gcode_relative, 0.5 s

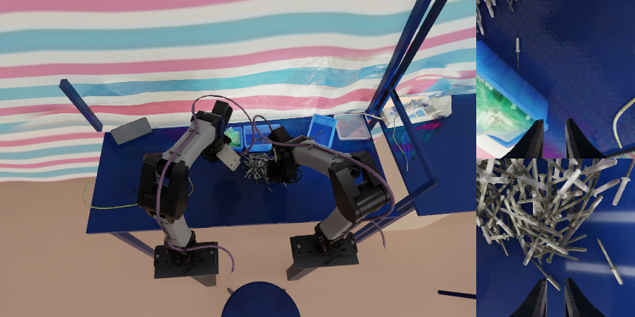R 238 -90 44, 3 22 -97, -4 -97 -22, 12. L 317 111 114, 16 3 -99, -76 64 -10, 15. Camera -172 44 973, 48 -1 -88, -6 -100 -2

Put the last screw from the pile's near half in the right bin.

T2 G91 G1 X0.5 Y-0.2 Z-0.1 A0.0 B0.0 C0.0 S16.0
